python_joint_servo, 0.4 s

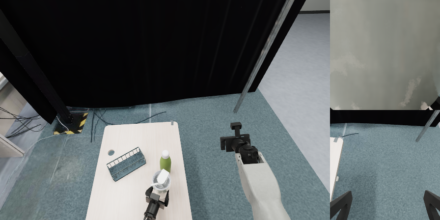R joints 5 -8 0 97 1 -41 1, 604 -283 370, 78 -7 -62, 2 -99 14, 89. L joints -10 4 -16 -52 1 -42 5, 434 78 135, 93 -36 -12, -36 -93 1, 80. Torso joints -65. Base. Camera 158 59 1096, 66 0 -75, 0 -100 0
right.servo_j([0.083, -0.143, 0.004, 1.688, 0.010, -0.709, 0.012])
right.gripper.move(0.089)
left.servo_j([-0.175, 0.063, -0.281, -0.907, 0.013, -0.733, 0.093])
left.gripper.move(0.080)
torso.move(-0.065)
base.move(0.000, 0.000, 0.000)

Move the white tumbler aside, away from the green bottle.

left.servo_j([-0.240, 0.086, -0.331, -1.003, -0.004, -0.699, 0.119])
left.gripper.move(0.040)
